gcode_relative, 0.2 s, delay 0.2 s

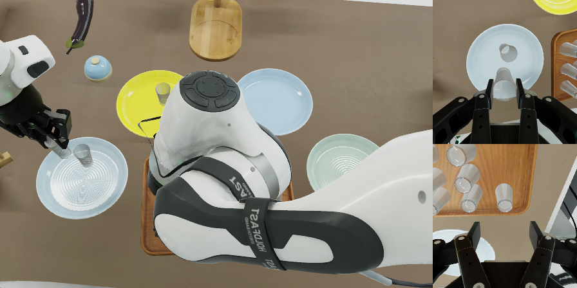R 253 102 113, -7 24 -97, -99 -11 4, 64. L 362 307 138, -1 -19 -98, -8 -98 19, 34. Camera -16 3 850, 49 1 -87, 6 -100 2

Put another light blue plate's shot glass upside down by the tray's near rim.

T1 G91 G1 X2.7 Y-15.9 Z13.2 A5.1 B0.4 C0.0 S67.9
T2 G91 G1 X11.4 Y-24.7 Z13.1 A-4.8 B0.3 C0.8 S0.0
